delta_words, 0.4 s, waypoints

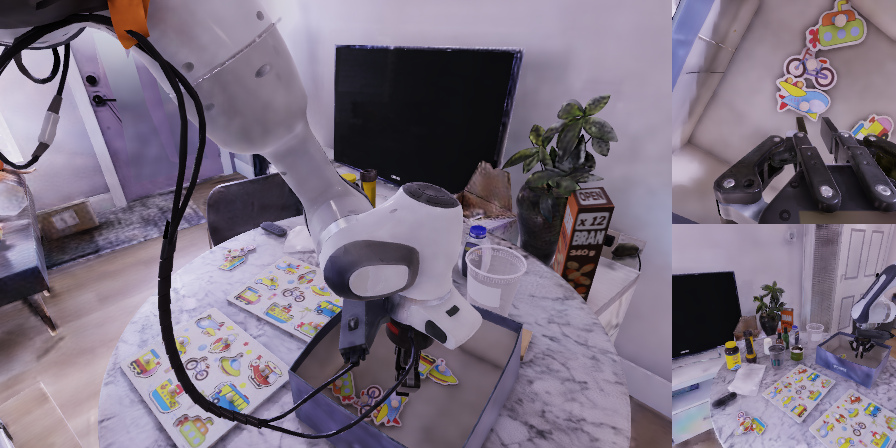R 75 531 419, -8 100 3, 10 -2 99, 23. Camera 599, -3 48 88, 100 6 0

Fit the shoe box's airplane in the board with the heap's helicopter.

R left 6 down 32 away 2 tipleft 1 open 1
